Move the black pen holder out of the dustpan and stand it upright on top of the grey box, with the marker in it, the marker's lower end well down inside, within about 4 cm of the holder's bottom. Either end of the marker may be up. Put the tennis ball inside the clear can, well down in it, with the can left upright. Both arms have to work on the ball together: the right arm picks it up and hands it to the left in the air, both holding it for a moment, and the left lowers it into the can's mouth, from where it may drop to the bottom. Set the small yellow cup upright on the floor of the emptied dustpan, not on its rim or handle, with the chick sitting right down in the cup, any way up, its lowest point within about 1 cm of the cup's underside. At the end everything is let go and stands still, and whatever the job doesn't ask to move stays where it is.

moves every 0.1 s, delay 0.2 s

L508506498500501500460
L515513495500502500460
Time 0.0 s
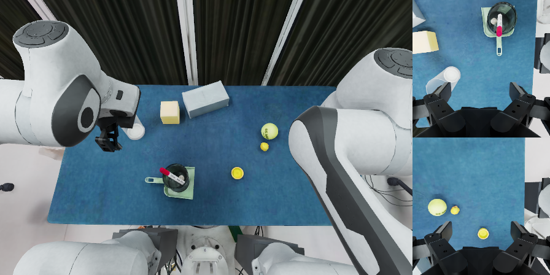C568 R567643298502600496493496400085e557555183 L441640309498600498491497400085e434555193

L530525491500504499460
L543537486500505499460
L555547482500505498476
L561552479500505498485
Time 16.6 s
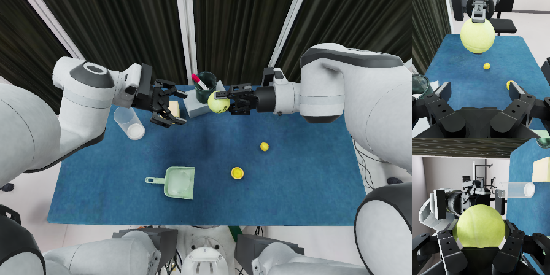C568 R505641335401514501514599500063e562552245 L484649333586552498500496400085e437548236

R498499499 L507486506504500495500
R498499499 L504490505503500497500
R498499499 L502495504
R498500499 L501498503
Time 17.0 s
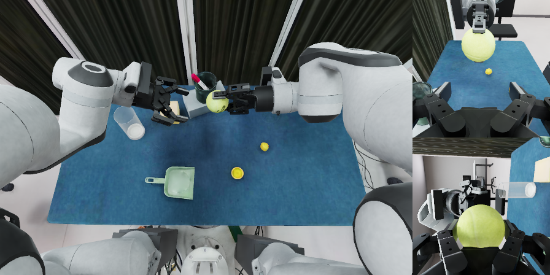C568 R505641335401514501514599501063e562552245 L486645334588548500500499400085e438548235

R499500499 L500500502
hold
L500502501
L500502501
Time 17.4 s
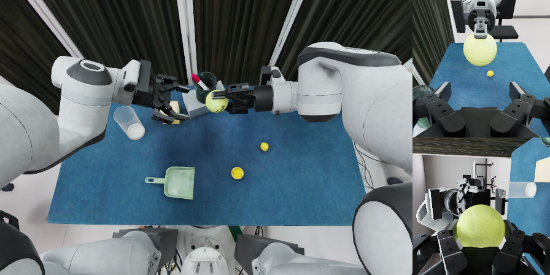C568 R504641335401514501514599501063e562552245 L486644335588547500500500400085e438548235

L500502501
L500502501
L500502501
L500502501
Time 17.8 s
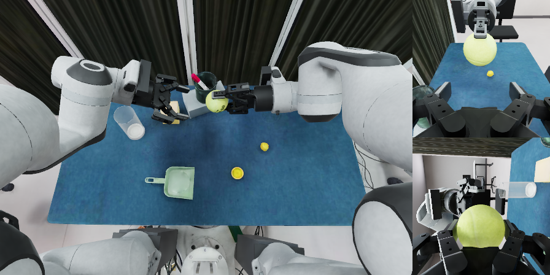C568 R504641335401514501514599501063e562552245 L486644335588547500500500400085e438548235

L500502501
L500502501
L500502501
L500502501
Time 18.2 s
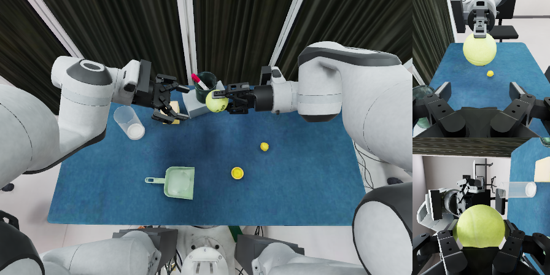C568 R504641335401514501514599500063e562552245 L486644335588547500500500400085e438548235

L500502501
L500502501
hold
hold
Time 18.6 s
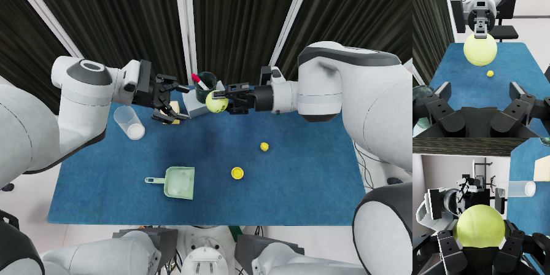C568 R504641335401514500514599500063e562552245 L486645335588547500500500400085e438548235

hold
hold
hold
hold
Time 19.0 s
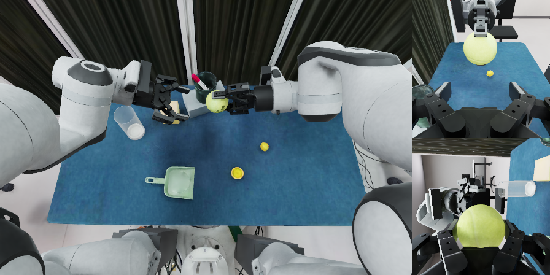C568 R504641335401514500514599500063e562552245 L486645335588547500500500400085e438548236

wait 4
R491501500
R483502500
R471504501
R462505503
R457506505
R456506505
R461506506499503502490
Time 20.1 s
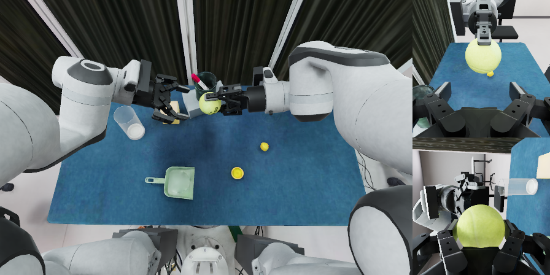C568 R496642334401515498515599501063e560552246 L486645335588547500500500400085e438548236

R466506507500503502490
R475505508500503502490
R483504508500503501490
R490503508500504501490
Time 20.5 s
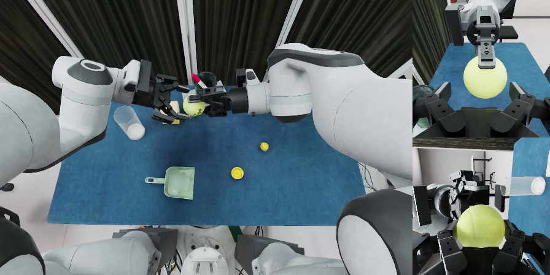C568 R485643333401515497515599500063e558553247 L486645335588547500500500400085e438548236

R494501508500504502490
R496501508500504502490
R496501507500504502490
R496501507500504502490
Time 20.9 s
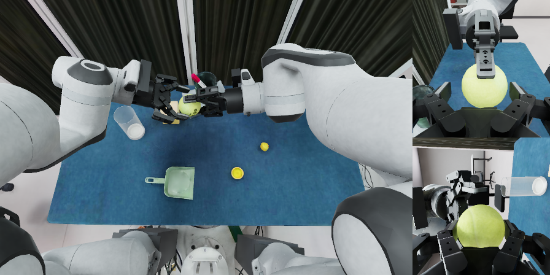C568 R484644333401515497515599500063e557553248 L486645335588547500500500400085e438548236

R496501507500503502490
R496501505 L500500500500500500460
R498501503 L500500500500500500460
R499501502 L500500500500500500460
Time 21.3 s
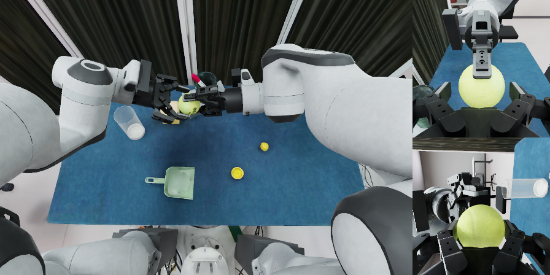C568 R483644335401514499514599499063e557553248 L486645335588547500500500400084e438548236

L500500500500500500460
L500500499500500500460
L500500499500500500460
L500500499500500500460
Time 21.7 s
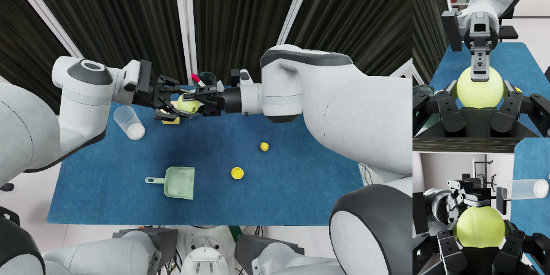C568 R483644335401514499514599499063e557553249 L486645335588547500500500400062e438548236

hold
hold
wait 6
R501499500501500500522
R501499500501500500522
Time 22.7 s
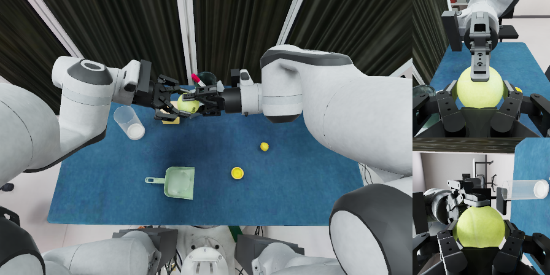C568 R483644335401514500514599499063e557553249 L486645335588547500500500400062e438548236

R501499500501500500522
R501500500500500500518
R501501499499500499505
R500501498
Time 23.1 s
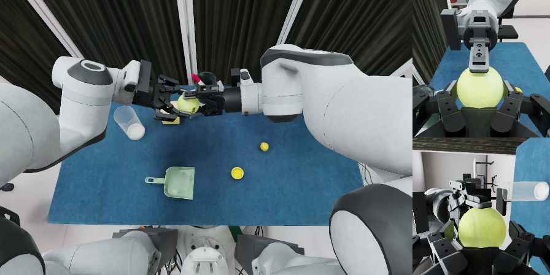C568 R483644336401513500513599501082e557553249 L486645335588547500500500400062e438548236

R500501497
R500501497
R500501497
R500501497
R500501497
R500501497
R511499497 L493495500
R523498497 L485491500
R543498497499500496500 L471488501500500504490
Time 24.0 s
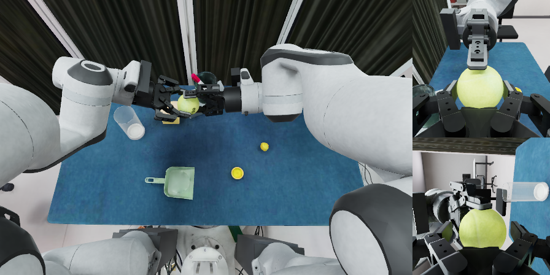C568 R483644336401514500514599501085e557553249 L486645335588547500500500400062e437548236

R560497495499500493500 L459486502500500509490
R568499492499500484500 L448488503500501518490
R570500488500500477500 L444488503501501524490
R565506485500500471500 L443491503501501528490
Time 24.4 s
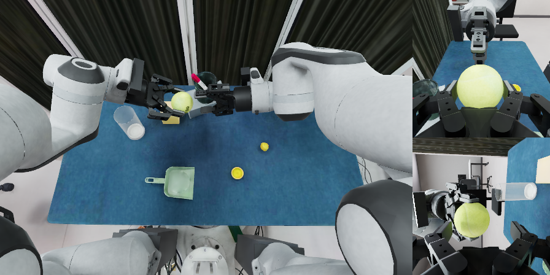C568 R493646337402519500519598500085e559553247 L480644336587550500501499400062e437548235

R560511483501500468500 L443495504502501530490
R556518481501500467473 L442500505502500531490
R555524479501500467473 L442504506502500531490
R555530479500500467473 L442506507501500531490
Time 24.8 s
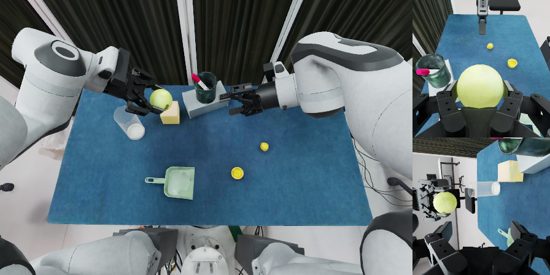C568 R516651335414550500550586500085e561550238 L462643337570572499500498400062e437547231

R555533479500500467488 L443506507501501531490
R554534479500500467500 L443506508502501531490
R554533480500500467500 L443506509502501531490
R552535480500500466500 L443510510502501531490
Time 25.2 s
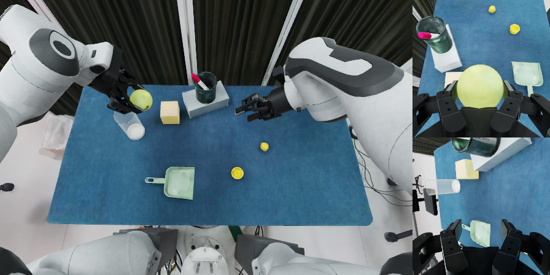C568 R532661331436577500577564500058e561548231 L446646338546589498500498400062e438547229

R551536480500500466500 L444514512502501531490
R546542483500500467500 L451521513502501529490
R542548485500500467500 L458529513501501527490
R533554489500500469500 L472535511501501520490
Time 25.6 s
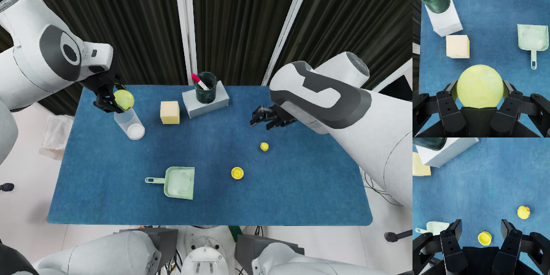C568 R548673328467594500594533499058e560548230 L430649341519598499501499400062e439547231

R525561493500499472500 L482537510500501514490
R514561498499499482500 L489524505501502509490
R507558501499499491500 L492509499501502506490
R506537499498500497500 L493499499501502505490
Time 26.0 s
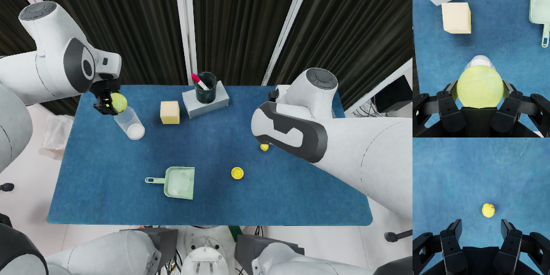C568 R556687325497600502600503500058e560549235 L425659342504600499501499400062e439548234

R507517495 L492495500502501505490
R507503496 L492495500502501505490
R506496499 L492495500502501504490
R505496499 L492495500502502504490
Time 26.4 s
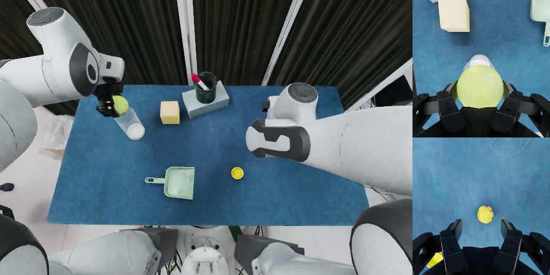C568 R556696324499600500600501499058e560551243 L425660342504600498502498400062e438548235

R505496499 L492495500502502504490
R505496499 L494495500502502504490
R505496499 L496495499501501503490
R504496499 L499497498
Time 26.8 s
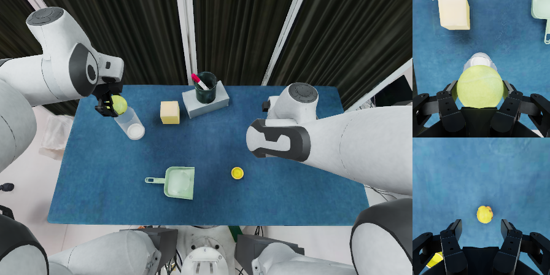C568 R556696324499600500600501499058e560551243 L423659342501600499500499400062e438548235

R503497498 L500499498
R501498497 L500501498
R500499497 L500502498
R499500497 L500502499
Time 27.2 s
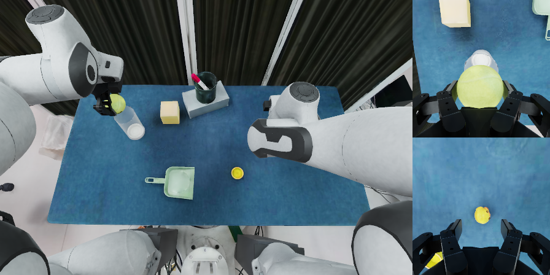C568 R557695325500600500600500500058e560551243 L423658342500600500500500400062e439548234

R499501498
R500501498
hold
hold
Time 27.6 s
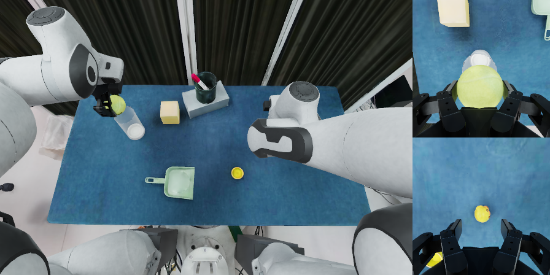C568 R557695324500600500600500500058e560551242 L423659342500600499500499400062e439548234

R501506500 L501505503
R501512501 L502511504
R501520504 L502519506
R500528507 L503527507
R500534508 L503531507
R500538508 L502534508
R500536507 L502533508
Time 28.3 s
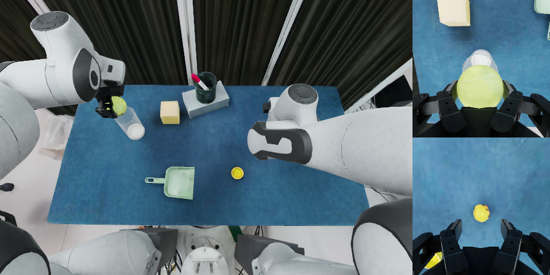C568 R557697323501600500600499500058e560552244 L423661342499600501500501400062e439548234

R501533508 L502530507
R502526509 L502524507
R502520511 L502519506
R502513509 L502512504
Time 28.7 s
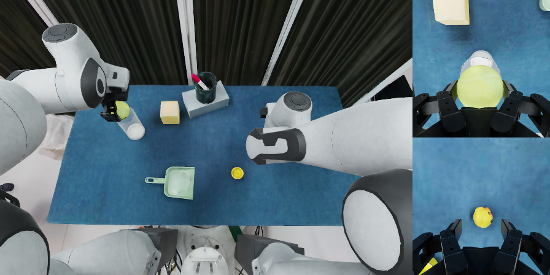C568 R557705322500600499600500500058e561554251 L423668342499600500500500400062e437548238

R502509507 L502508501
R502507507 L502507501
R502507507 L502506501
R502507507 L502507502
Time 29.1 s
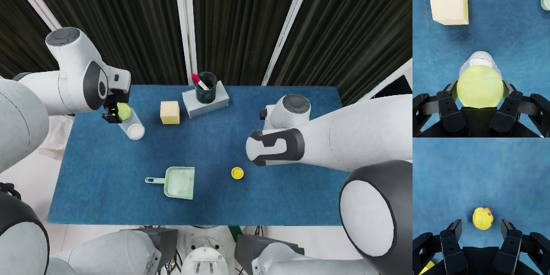C568 R557707322500600499600500500058e561555253 L424670342499600500500500400062e437548240

R502507507 L502507502
R502507507 L502507503
R501508506 L502507503
R500507505 L502508503
R499506505 L502508503
